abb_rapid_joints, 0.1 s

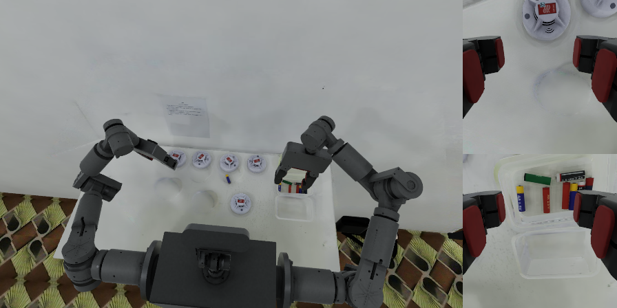R joints 16 73 5 -67 -78 -102 -121, 479 -283 80, 1 5 -100, -13 -99 -6, 106. L joints -153 -72 129 -105 -54 120 -38, 526 333 98, 28 -12 -95, -38 -93 1, 106. Camera -135 -40 1271, 53 4 -85, 9 -100 1
T_ROB_R: MoveAbsJ [16.3,72.9,5.3,-67.0,-77.8,-102.1,-120.8], vmax, fine, tool0;
T_ROB_R: g_MoveTo 106.0;
T_ROB_L: MoveAbsJ [-152.9,-71.8,129.1,-105.2,-54.4,120.3,-38.3], vmax, fine, tool0;
T_ROB_L: g_MoveTo 106.0;

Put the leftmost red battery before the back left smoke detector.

T_ROB_R: MoveAbsJ [16.3,73.6,5.0,-66.7,-78.2,-102.5,-120.6], vmax, fine, tool0;
T_ROB_R: g_MoveTo 105.9;
